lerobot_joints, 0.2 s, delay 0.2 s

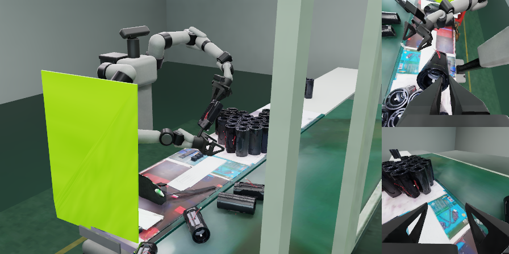R joints -4 45 -32 -121 28 12 -15, 467 5 128, 55 79 -27, 81 -58 -3, 82. L joints -69 83 -68 -116 46 14 -71, 337 171 273, -17 -68 -71, -97 -1 24, 14. Camera 1313 -1445 828, -53 77 -34, 82 57 0
{"right_j1.pos": -4.0, "right_j2.pos": 44.8, "right_j3.pos": -32.3, "right_j4.pos": -121.1, "right_j5.pos": 28.4, "right_j6.pos": 12.4, "right_j7.pos": -15.2, "right_grip.pos": 91, "left_j1.pos": -69.1, "left_j2.pos": 83.0, "left_j3.pos": -68.0, "left_j4.pos": -116.2, "left_j5.pos": 45.9, "left_j6.pos": 13.9, "left_j7.pos": -71.4, "left_grip.pos": 16}

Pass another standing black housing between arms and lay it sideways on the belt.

{"right_j1.pos": -0.9, "right_j2.pos": 51.6, "right_j3.pos": -40.9, "right_j4.pos": -122.7, "right_j5.pos": 24.7, "right_j6.pos": -7.3, "right_j7.pos": -22.1, "right_grip.pos": 93, "left_j1.pos": -69.1, "left_j2.pos": 83.0, "left_j3.pos": -68.0, "left_j4.pos": -116.2, "left_j5.pos": 45.9, "left_j6.pos": 13.9, "left_j7.pos": -71.4, "left_grip.pos": 0}
